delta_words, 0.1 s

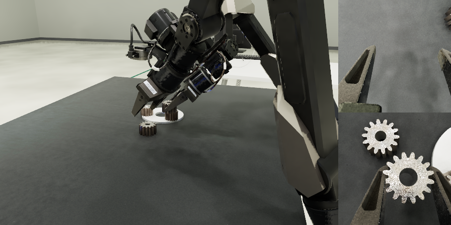R 1 257 776, -76 64 3, 4 0 100, 43. L -59 209 625, -54 75 37, 55 -1 83, 66. Camera 332, 0 34 94, 100 0 0

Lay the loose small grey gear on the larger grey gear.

R left 25 down 12 near 26 tipaway 0 close 43 L right 9 up 25 near 59 tipaway 2 ccw 4 tipleft 3 close 1
